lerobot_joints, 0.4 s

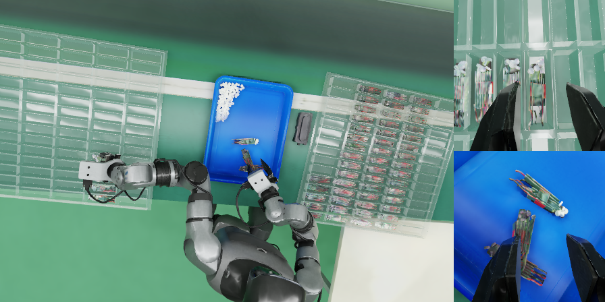R joints -40 -9 33 -30 80 92 -61, 226 43 68, 50 45 -74, 81 -56 21, 38. L joints -65 32 96 -7 81 72 -21, 63 476 66, -16 59 -79, 97 24 -1, 37. Camera 341 302 991, -12 -17 -98, 39 -91 11
{"right_j1.pos": -40.1, "right_j2.pos": -9.4, "right_j3.pos": 33.5, "right_j4.pos": -30.4, "right_j5.pos": 80.3, "right_j6.pos": 91.6, "right_j7.pos": -60.6, "right_grip.pos": 47, "left_j1.pos": -65.1, "left_j2.pos": 32.0, "left_j3.pos": 96.0, "left_j4.pos": -7.4, "left_j5.pos": 80.9, "left_j6.pos": 72.0, "left_j7.pos": -20.6, "left_grip.pos": 47}

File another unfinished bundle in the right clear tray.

{"right_j1.pos": -34.4, "right_j2.pos": -6.1, "right_j3.pos": 33.5, "right_j4.pos": -27.2, "right_j5.pos": 95.5, "right_j6.pos": 78.4, "right_j7.pos": -79.8, "right_grip.pos": 48, "left_j1.pos": -65.2, "left_j2.pos": 32.2, "left_j3.pos": 96.4, "left_j4.pos": -7.0, "left_j5.pos": 81.0, "left_j6.pos": 71.5, "left_j7.pos": -20.6, "left_grip.pos": 48}
